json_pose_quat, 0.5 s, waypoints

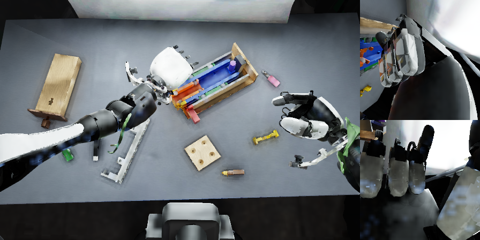R 374 -213 213, 31 75 59, -84 -7 54, 51, tips 38 110 71, 40 35 79, 25 72 4, 39 72 -9, 55 69 -26. L 518 35 74, -2 -44 -90, 72 -63 30, 72, tips 24 -121 73, 30 -26 75, 17 -69 6, 32 -69 -7, 46 -70 -20. Camera 155 8 867, 29 2 -96, 0 -100 -2
{"right": {"position": [0.374, -0.213, 0.213], "rotation": [0.518, -0.102, 0.444, 0.724], "gripper": 0.051, "thumb": [0.038, 0.110, 0.071], "index": [0.040, 0.035, 0.079], "middle": [0.025, 0.072, 0.004], "ring": [0.039, 0.072, -0.009], "little": [0.055, 0.069, -0.026]}, "left": {"position": [0.518, 0.035, 0.074], "rotation": [0.205, 0.897, 0.379, -0.096], "gripper": 0.072, "thumb": [0.024, -0.121, 0.073], "index": [0.030, -0.026, 0.075], "middle": [0.017, -0.069, 0.006], "ring": [0.032, -0.069, -0.007], "little": [0.046, -0.070, -0.020]}}

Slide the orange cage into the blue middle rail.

{"right": {"position": [0.375, -0.213, 0.213], "rotation": [0.519, -0.102, 0.444, 0.724], "gripper": 0.058}, "left": {"position": [0.524, 0.022, 0.076], "rotation": [0.203, 0.897, 0.380, -0.099], "gripper": 0.073, "index": [0.030, -0.027, 0.075]}}
